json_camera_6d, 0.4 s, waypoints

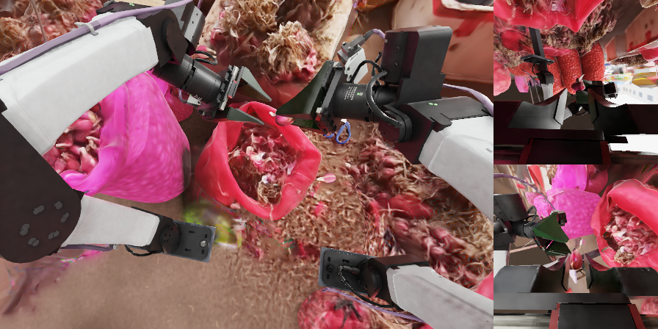R 79 -99 433, -74 -27 62, 54 30 78, 29. L 24 -106 439, 76 31 57, 33 -94 7, 45. Camera 871, -8 -27 -96
{"right": {"position": [0.079, -0.099, 0.433], "rotation": [0.395, -0.915, 0.080, 0.544, 0.303, 0.783], "gripper": 0.029}, "left": {"position": [0.024, -0.106, 0.439], "rotation": [-0.556, -0.132, 0.821, 0.332, -0.941, 0.073], "gripper": 0.045}}

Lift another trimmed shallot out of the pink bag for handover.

{"right": {"position": [0.242, -0.108, 0.454], "rotation": [0.413, -0.910, 0.025, 0.750, 0.356, 0.558], "gripper": 0.000}, "left": {"position": [-0.092, -0.125, 0.398], "rotation": [-0.881, -0.107, 0.461, 0.181, -0.976, 0.119], "gripper": 0.032}}
